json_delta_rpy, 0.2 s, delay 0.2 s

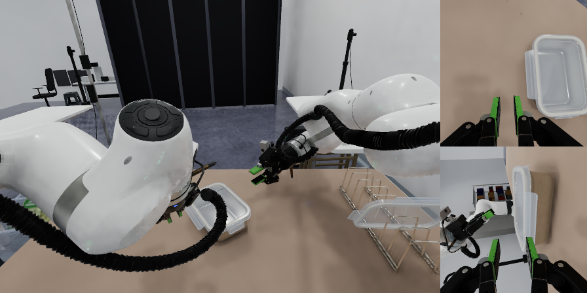R 579 -116 106, -54 82 -18, 10 -15 -98, 40. L 369 101 141, 49 15 -86, 53 -84 15, 23. Camera -35 -45 502, 91 6 -42, 4 -100 -6

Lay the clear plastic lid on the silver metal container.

{"right": {"grip": 0.45}}
